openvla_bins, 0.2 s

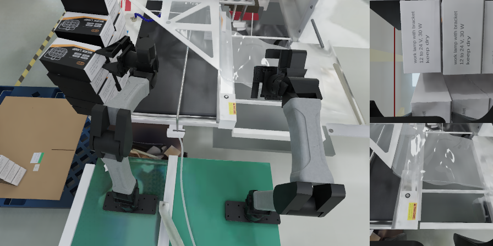R 277 -100 759, 5 -27 96, 100 5 -4, 74. L -297 -226 778, -91 -35 21, 0 52 86, 61. Camera 817, 1 -52 -85

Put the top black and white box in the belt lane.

128 128 128 128 128 128 255 128 128 128 128 128 128 160
